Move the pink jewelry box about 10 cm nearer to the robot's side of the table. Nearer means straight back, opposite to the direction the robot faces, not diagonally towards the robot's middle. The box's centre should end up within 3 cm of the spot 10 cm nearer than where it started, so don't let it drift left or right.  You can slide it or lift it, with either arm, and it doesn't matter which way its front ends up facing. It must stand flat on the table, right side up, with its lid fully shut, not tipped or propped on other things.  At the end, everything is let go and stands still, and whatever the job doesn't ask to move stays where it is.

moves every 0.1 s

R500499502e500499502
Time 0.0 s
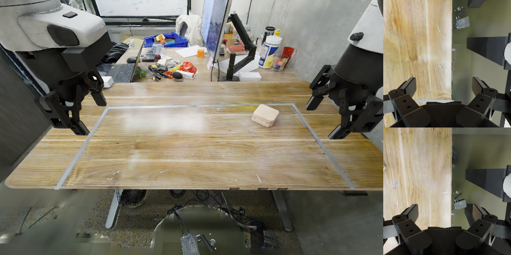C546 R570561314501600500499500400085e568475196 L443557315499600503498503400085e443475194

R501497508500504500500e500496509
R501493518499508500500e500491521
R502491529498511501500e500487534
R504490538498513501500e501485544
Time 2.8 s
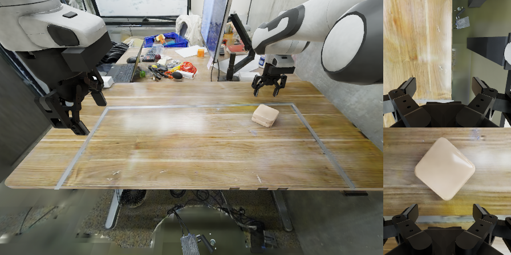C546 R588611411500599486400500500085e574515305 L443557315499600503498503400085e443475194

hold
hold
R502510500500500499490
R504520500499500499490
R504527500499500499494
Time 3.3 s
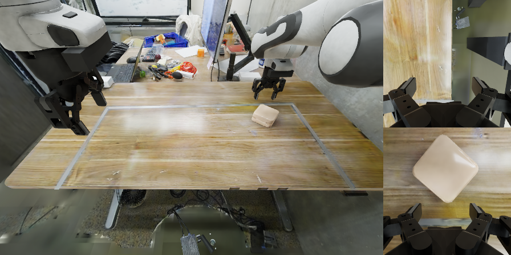C546 R589617410500599485400500500075e574517306 L443557315499600503498503400085e443475194

R503525501
R502521501
R501521501
R501522499
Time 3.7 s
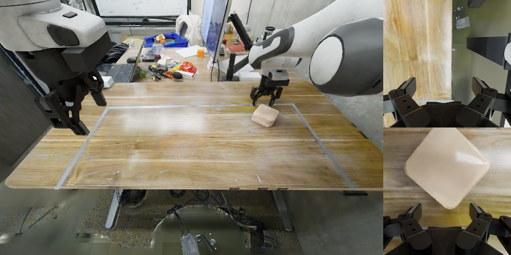C546 R589627410501599485400501500075e574522307 L443557315499600503498503400085e443475194

R500519497
R500510491
R500504487
R500500483
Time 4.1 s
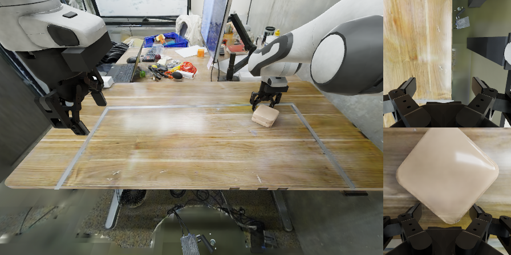C546 R589631407501599485400501500075e574521307 L443557315499600503498503400085e443475194

R500499483
R500500479
R500501476
R501500473
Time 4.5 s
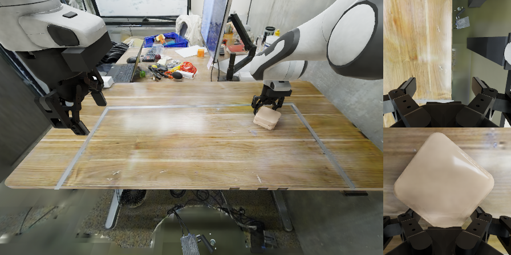C546 R589631398500599485400500500075e573511303 L443557315499600503498503400085e443475194

R501500473
R501500474
R501500476
R501500485
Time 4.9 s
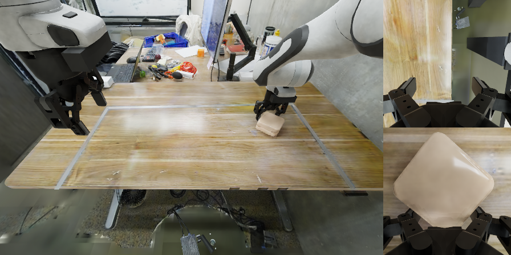C546 R589631388500599485400500500075e573504299 L443557315499600503498503400085e443475194

R501500487
R501500487
R501500485
R501500488
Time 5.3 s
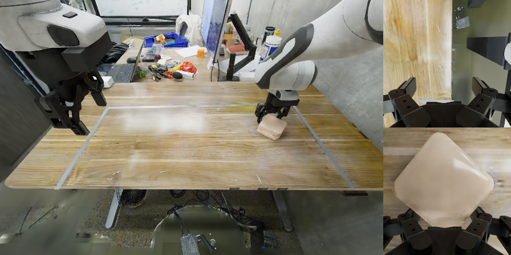C546 R589631383500599485400500500075e573500296 L443557315499600503498503400085e443475194

R501500491
R501500492
R501500491
R501500492
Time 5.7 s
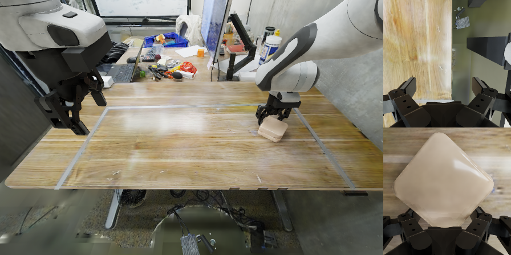C546 R589631380500599485400500500075e573498295 L443557315499600503498503400085e443475194

R501500492
R501500495
R501500497
hold
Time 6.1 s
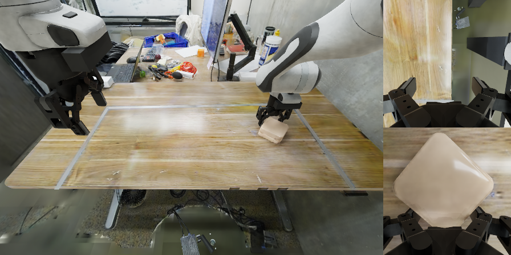C546 R589631379500599485400500500075e573497294 L443557315499600503498503400085e443475194

hold
R501499506
R501498513
R501488518
R500480517
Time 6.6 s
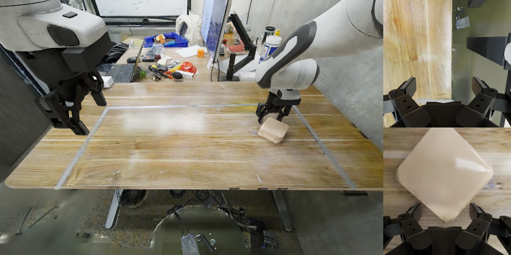C546 R589628384501599486400501500075e573498295 L443557315499600503498503400085e443475194

R500466511500501500507
R500459506500500500507
R499455501500500500507
R499457500
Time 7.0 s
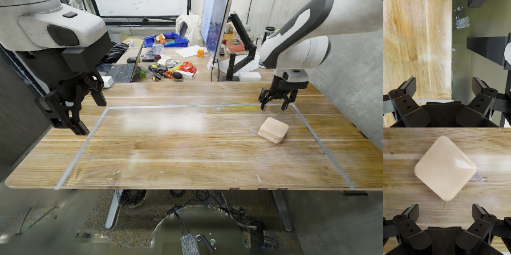C546 R589611386500599486400500500084e572493290 L443557315499600503498503400085e443475194

R500466500
R500473500
R500487500
R500496500
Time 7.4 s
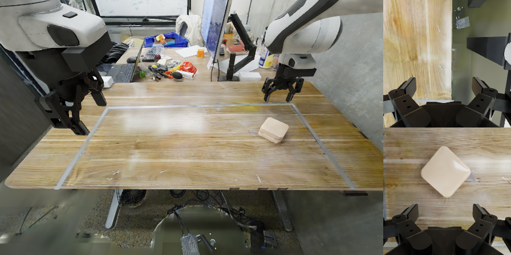C546 R589601386500599486400500500085e572489287 L443557315499600503498503400085e443475194

R500502501
hold
hold
hold
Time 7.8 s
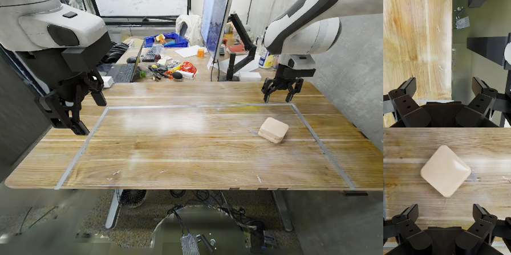C546 R589602386501599486400501500085e572490287 L443557315499600503498503400085e443475194

hold
hold
hold
hold
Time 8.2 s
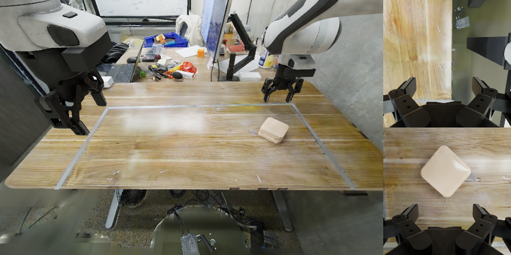C546 R589602386501599486400501500085e572490287 L443557315499600503498503400085e443475194

hold
hold
hold
hold
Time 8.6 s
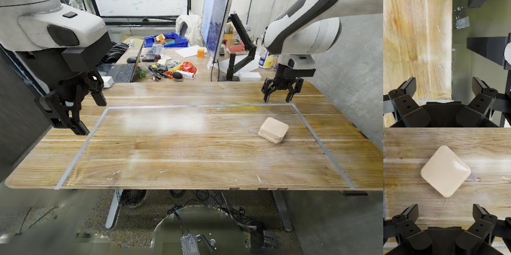C546 R589602386501599486400501500085e572490287 L443557315499600503498503400085e443475194

hold
hold
hold
hold
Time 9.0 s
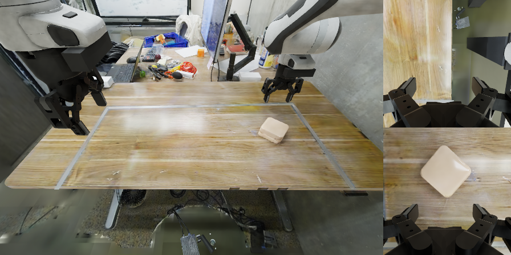C546 R589602386501599486400501500085e572490287 L443557315499600503498503400085e443475194

done
